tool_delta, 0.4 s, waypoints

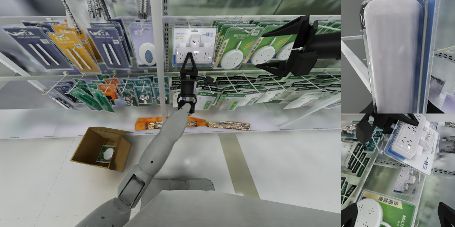R 291 182 347, -74 40 55, -32 -92 24, 89. L 74 239 418, 1 -79 61, 2 61 79, 33. Base. Camera 1164, 0 84 54, 100 0 0

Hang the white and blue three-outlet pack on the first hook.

R491496494498503499501 L500501499500500500467 B500500500
